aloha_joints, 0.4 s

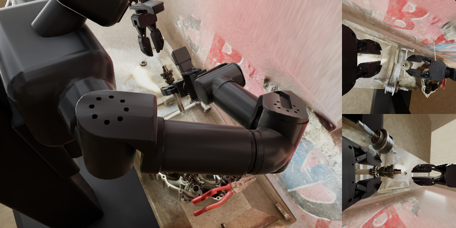R joints -84 -32 110 -112 -66 25 5, 330 111 134, 0 70 -71, 100 0 0, 40. L joints -51 84 -61 -127 31 41 -54, 348 269 182, 4 -41 -91, -99 -16 3, 24. Camera -20 -440 905, 30 47 -83, 84 -54 0
[-0.890, 1.465, -1.071, -2.222, 0.541, 0.714, -0.937, 0.29, -1.460, -0.557, 1.921, -1.951, -1.159, 0.430, 0.080, 0.49]

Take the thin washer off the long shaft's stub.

[-0.919, 1.370, -1.115, -2.213, 0.356, 0.972, -0.988, 0.00, -1.459, -0.557, 1.922, -1.951, -1.158, 0.430, 0.080, 0.00]
